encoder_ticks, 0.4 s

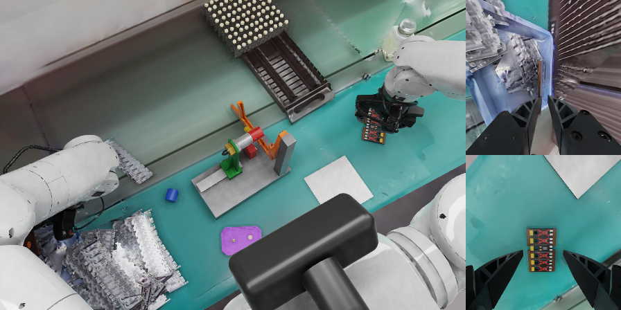R joints -6 -11 -40 -90 -30 -25 39, 295 -458 43, 0 0 -100, 66 75 0, 69. L joints -2 -70 59 -79 23 -23 -71, 424 363 95, 7 72 -69, 4 69 72, 21. Camera 37 84 1071, 31 -17 -93, -48 -88 0
1980,1928,1595,1027,1709,1763,2488,69,2024,1253,2715,1149,2308,1785,1244,21

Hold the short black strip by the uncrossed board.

1980,1928,1595,1027,1709,1763,2488,68,2075,1224,2712,1199,2310,1792,1253,22
